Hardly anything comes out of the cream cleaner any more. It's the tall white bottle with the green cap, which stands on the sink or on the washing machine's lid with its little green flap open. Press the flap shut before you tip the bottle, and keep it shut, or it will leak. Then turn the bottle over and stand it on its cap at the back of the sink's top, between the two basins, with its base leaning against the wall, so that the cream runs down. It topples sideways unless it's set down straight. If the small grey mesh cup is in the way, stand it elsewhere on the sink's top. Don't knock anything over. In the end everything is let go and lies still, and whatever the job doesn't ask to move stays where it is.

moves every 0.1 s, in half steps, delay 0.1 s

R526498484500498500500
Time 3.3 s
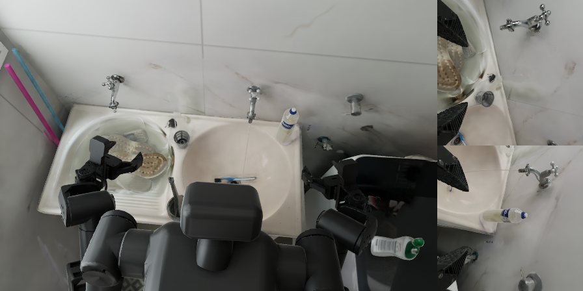C567 R590764350483558580598502520095e571753232 L430766364531559574592500461095e422753244

R551496468500496500500
R571500460499498498500
R549500474e529484473
R542500464e521480464
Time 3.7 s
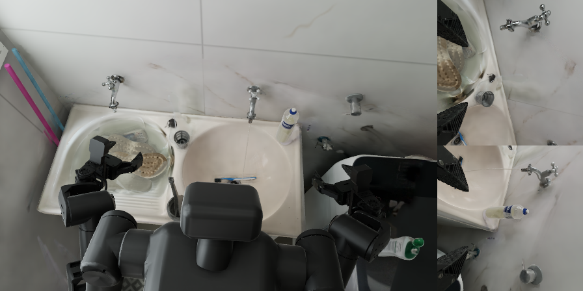C567 R598762345480557580597502523095e573752229 L430766364531559574592500461095e422753244

R546498446
R552500436
R533502460
R517502455500504500500e485478456
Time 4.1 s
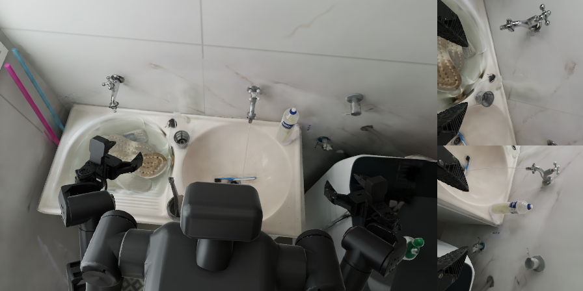C567 R607761336480557580597501523095e574748221 L430766364531559574592500461095e422753244

R505496438503504501500e466470437
R513500418499508498500
R508502443497506499500
R506500444498506501500
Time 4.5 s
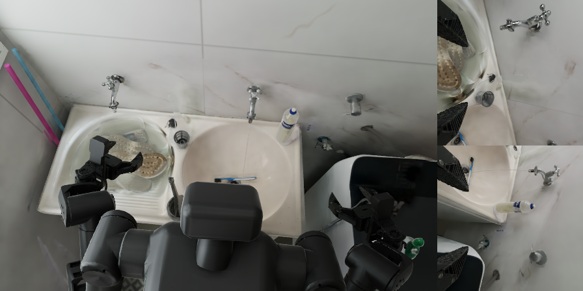C567 R608760324483556581598501520095e567741209 L430766364531559574592500461095e422753244

R504494436503506501500e479422409
R512500421500510500500e488374380
R511514431493506499500
R509514432493506499500
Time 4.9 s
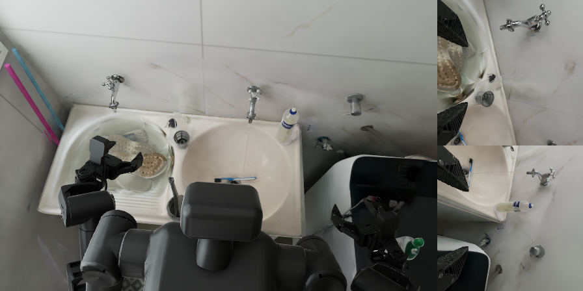C567 R609758314485553584599500517095e564727196 L430766364531559574592500461095e422753244

R506498431500506500500e493358424
R511508410496508500500e495332428
R504516432491504500500
R502516436492504502500
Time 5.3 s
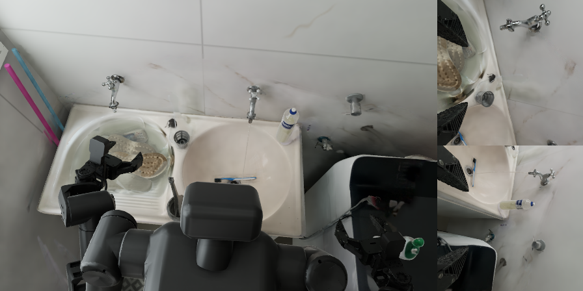C567 R610756302489552585599499513095e562703184 L430766364531559574592500461095e422753244

R503498433500506500500
R509506416498510501500e498368488
R504510436495506503500e507404496
R501510438495504503500
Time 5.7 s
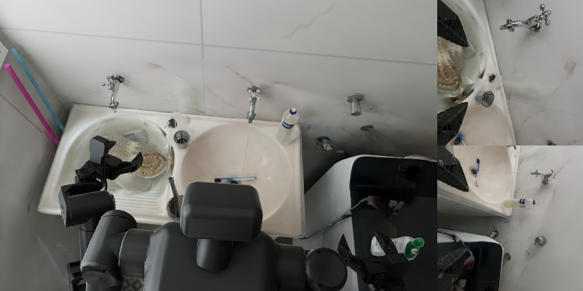C567 R611755290493551586600499509095e561684180 L430766364531559574592500461095e422753244

R503498433500506500500
R508502418498510501500e498422508
R505506441496506502500e512438510
R508508443496506502500
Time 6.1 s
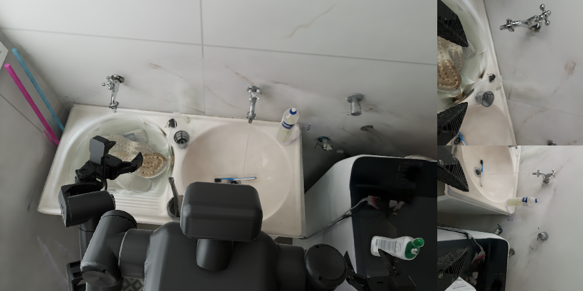C567 R612755278496550587600499505095e560671181 L430766364531559574592500461095e422753244

R513500436501508502500
R521500425503510501500e498474505
R513502448500506500500e514470506
R529512466498508501500
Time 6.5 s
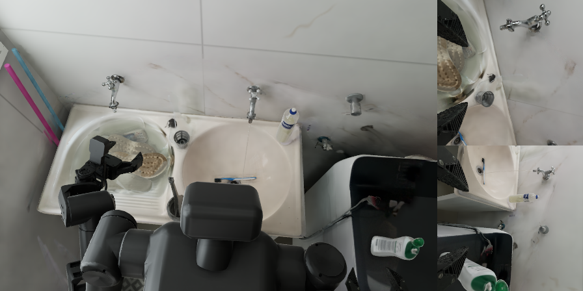C567 R615754266500548588600499501095e560667182 L430766364531559574592500461095e422753244

R555512471503512501500
R565512470506512499500
R542506485504506498500e546498505
R544508497504506498500e559492509
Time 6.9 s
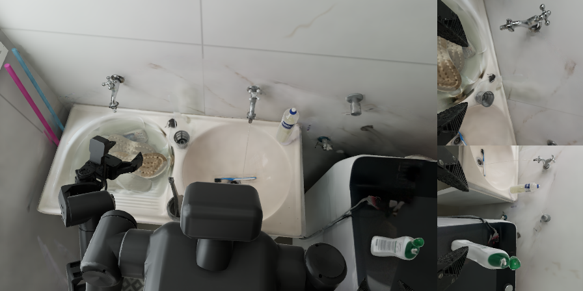C567 R626755260508545589600498492095e565669182 L430766364531559574592500461095e422753244

R554518494503508501500
R565518495504510500500
R547510502504508500500e545512508
R539508504504506500500e544502510
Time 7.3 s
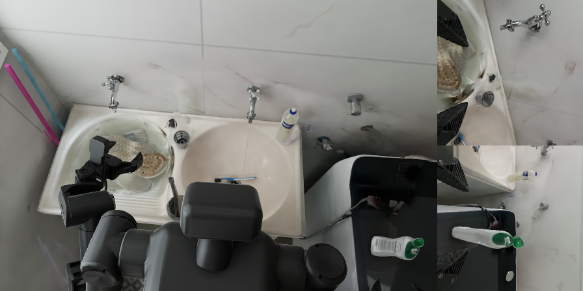C567 R636758259513543589599498486095e573671183 L430766364531559574592500461095e422753244

R532514496
R535510497500504500500
R528506501502504499500
R523504501502504499500
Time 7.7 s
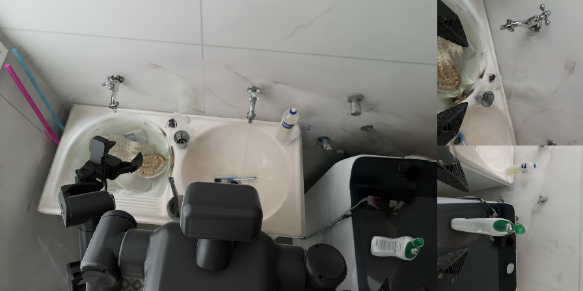C567 R643760259516542589599499483095e579672184 L430766364531559574592500461095e422753244

R519504501e524502507
R517502502503502501500e525500509
R511506499
R510506497
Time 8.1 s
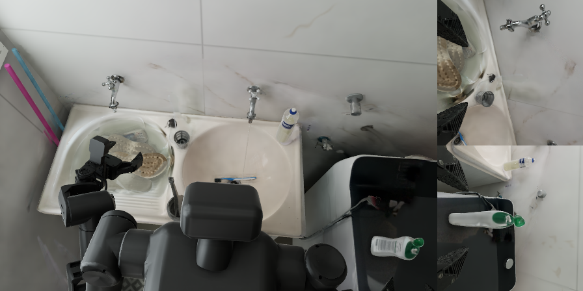C567 R647760259518541590598499481095e582673185 L430766364531559574592500461095e422753244

R510504502500502500500
R511504503
R508502502
R507500501
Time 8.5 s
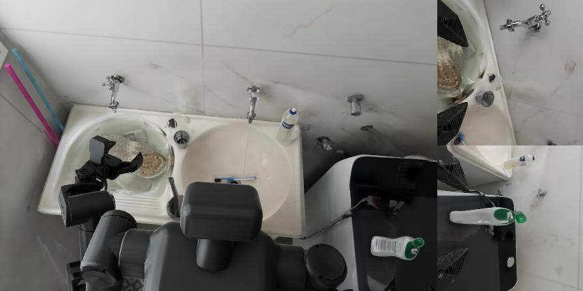C567 R649761258519541589598499480095e583674185 L430766364531559574592500461095e422753244

hold
hold
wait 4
R497510529503500496500
R494520556506500494500
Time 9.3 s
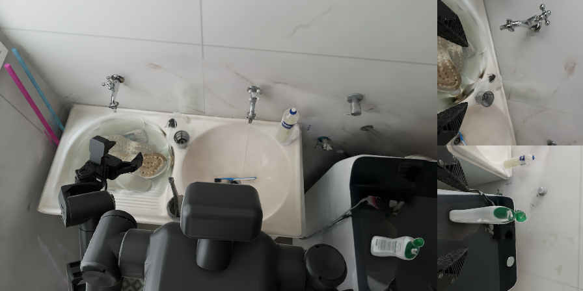C567 R650761259519541589598498479095e584675185 L430766364531559574592500461095e422753244

R487518552508498498500
R497518549
R504520550
R501516552
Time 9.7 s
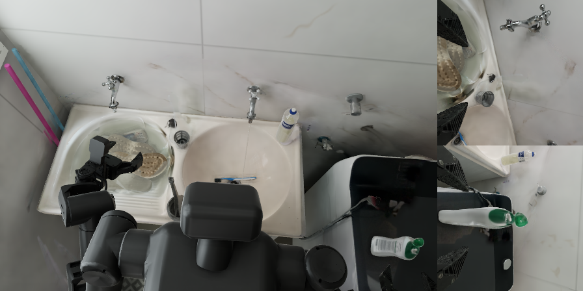C567 R650765269520538590598497479095e587680186 L430766364531559574592500461095e422753244

R498508530502498499500
R500508525
R503510523
R502510524
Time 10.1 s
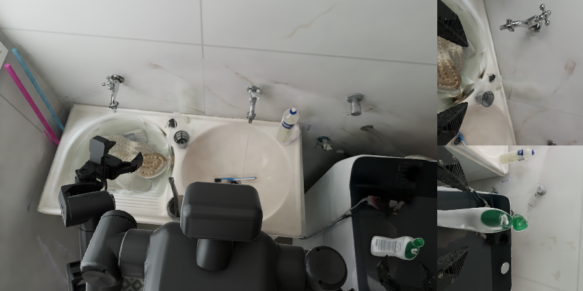C567 R650767276520537591598497480095e590683187 L430766364531559574592500461095e422753244

R501510520
R500508516
R500506513e497512499
R499506512e497510499
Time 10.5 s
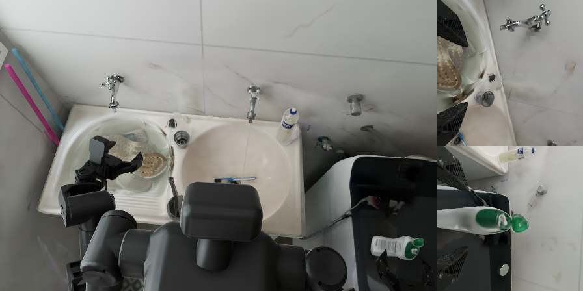C567 R651769279520537591598497480095e592685188 L430766364531559574592500461095e422753244

R501500511
R501502511
R499504512
R498502508
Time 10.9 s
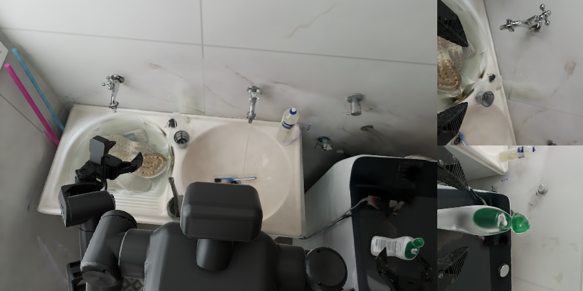C567 R651770281520537591598497480095e592686188 L430766364531559574592500461095e422753244

R497502504
hold
hold
hold
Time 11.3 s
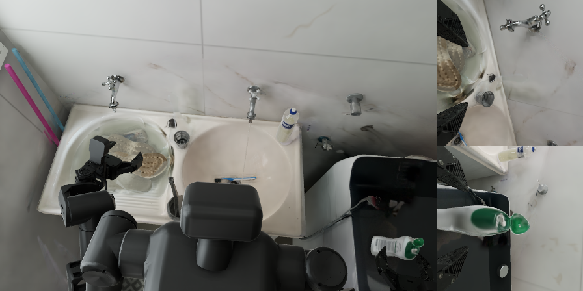C567 R651770282520537591598497480095e592687189 L430766364531559574592500461095e422753244

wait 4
R500500500500500500460
R500500500500500500460
R500500500500500500460
R500500500500500500460
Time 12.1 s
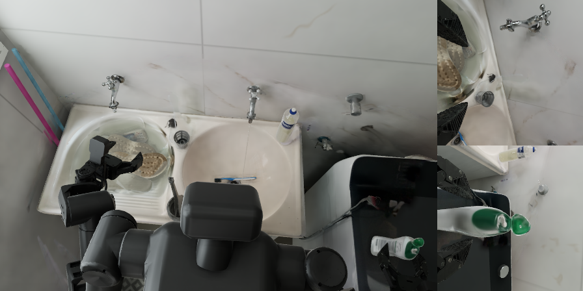C567 R651770282520537591598497480058e592687189 L430766364531559574592500461095e422753244

R500500500500500500462
R500500500500500500472
R500500500500500500480
R500500500500500500481
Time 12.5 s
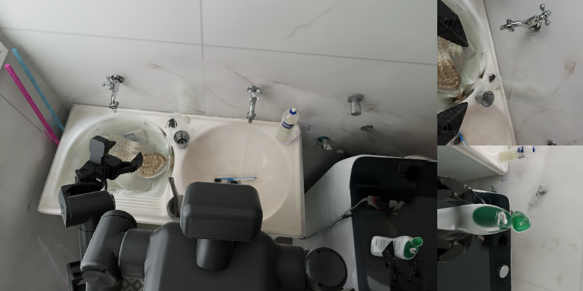C567 R651770282520537591598497480040e592686189 L430766364531559574592500461095e422753244

R500500500500500500481
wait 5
R496470502500498500490 L518490504504510495490
R493440504500496500490 L539480509508520494490
R496420505501494497490 L540480511508520494491
R482430514499492498490 L542478511510522493486
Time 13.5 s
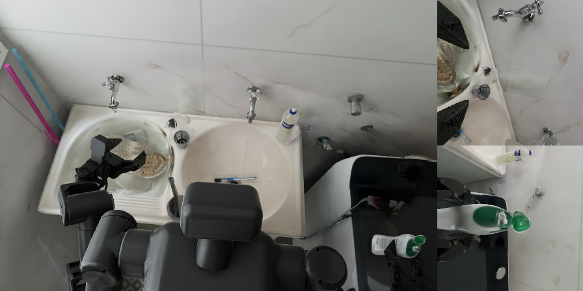C567 R650761283517537591598497483039e591679188 L437762365542555573587498451087e421752244

R466438525499490498490 L547476511510524490490
R464450526500492500490e482462496 L538480511510520493493e474492507
R460472531500492500490e484482495 L533480512508518494487e469490510
R448486539501490497490 L533484507508520494490
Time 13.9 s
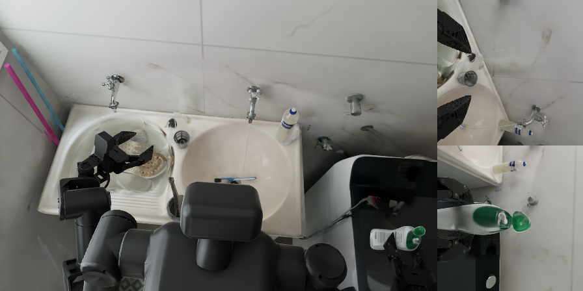C567 R643754287512539591599498488039e590672188 L446758367555547569579497439076e419752246

R442492545501490497490 L540480511510522493492
R442494545500490500490 L544480510510522493487
R439496544499488503490 L545478512510522493490
R439496546500488500490 L544478510509522491492e478496530
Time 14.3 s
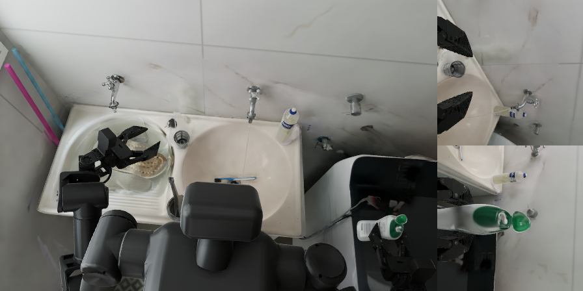C567 R632754295506540592600497495039e590670188 L454754368568539562568498427064e416752250

R440494546500488500490e502506499 L545476512509522491487e479496532
R437494547501488502490e502510499 L546480514510522493489
R442488549502490499490 L550476514509522491492
R441490550502488499490 L557474513508520489480
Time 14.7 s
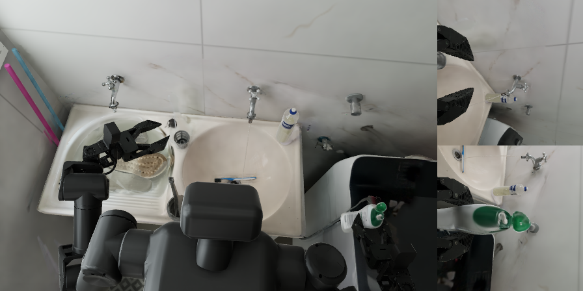C567 R620755303499542591600497503039e592671189 L464749371580530552555499417051e413752256

R438492549503488501490 L563470516509520486482
R439494546501488502490 L568470516509520484487
R460492531503492501490 L540482511506510490495
R462490531503492501490e507514501 L541482510504510491482
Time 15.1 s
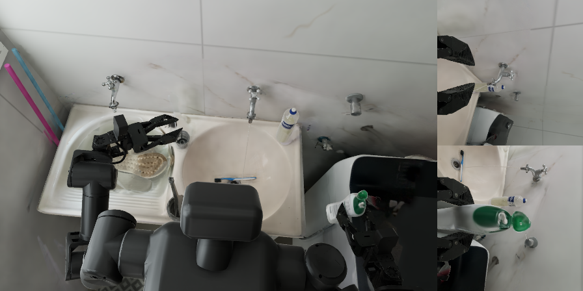C567 R609756311492543590599498510039e596672191 L476743373588520543544500410034e415754265

R453494539500492500490e512520505 L555476514505514488482
R439486551504488500490 L568470516507516483487
R458486536504492500490 L545480512505510488495
R458492532503494501490 L547480511503510489482e503498528
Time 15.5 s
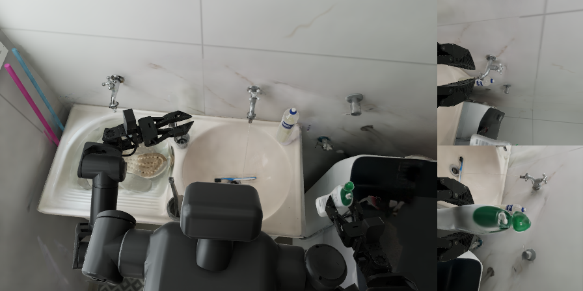C567 R599756319487543589599498516039e600676193 L487739376593510535535500406018e419755272

R448494539501492502490 L559474514504512486482e506498537
R434490547501490502490 L567474514506514486489
R455488535503492501490 L544482510504510491500
R454486536504492503490 L518492504
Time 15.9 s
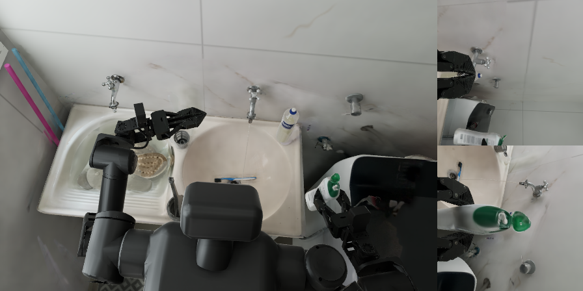C567 R591757324483545588598498520039e605678197 L497734378596501528528500404000e422755278

R447494542501494502490 L503496501
R431490548503492501490e539538534 Le480494501
R429488549504492503490e540542540 Le478492501
R430486551504492503490 L500506500
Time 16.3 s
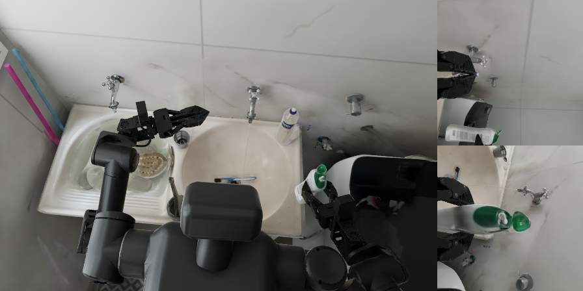C567 R581758332481546587597498523039e612684203 L498733378596500527527500404000e421755279

R431488548502492504490 L500504500
R428488548502494504490
R429488549
R426488549503494501490
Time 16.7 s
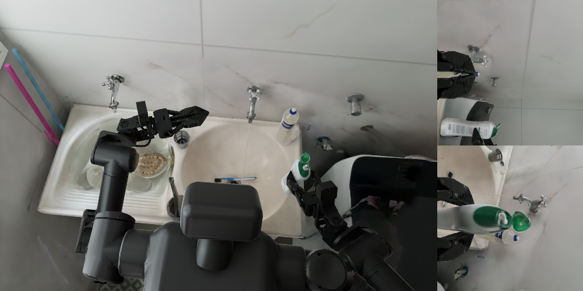C567 R570759340479547586597499524039e621691217 L498733378596500527527500404000e420754279

R428488548501492502490
R428488548501494502490 Le486494499
R432488548 Le484494500
R427492546503492501490e522440706
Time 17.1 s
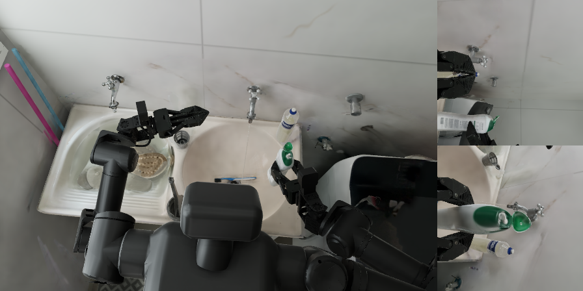C567 R556758351479547585597500524039e630691247 L498733378596500527527500404000e419754279

R428496543500492500490
R432500543501492497490
R425502538499490498490
R427506537497494499490
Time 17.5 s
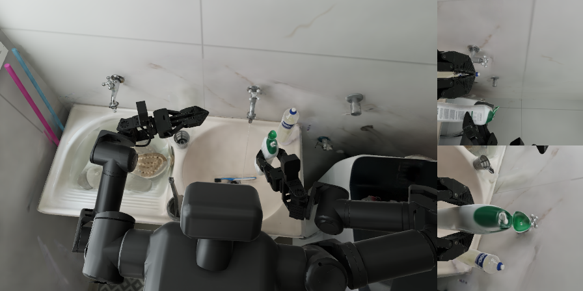C567 R546758359477548585596500526039e629682279 L498733378596500527527500404000e418754280

R429498540
R429498540499496503490
R430500540
R435496539
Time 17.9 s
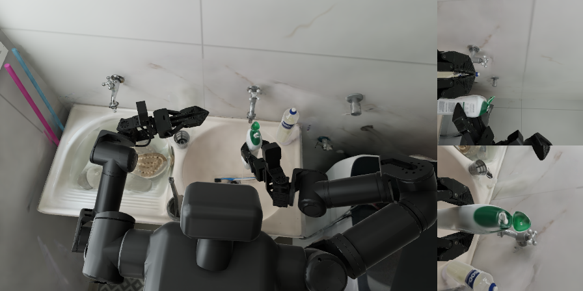C567 R533760367476550584596500527039e620681299 L498733378596500527527500404000e418754280

R454496525
R465496519499496503490
R468498521
R468492524
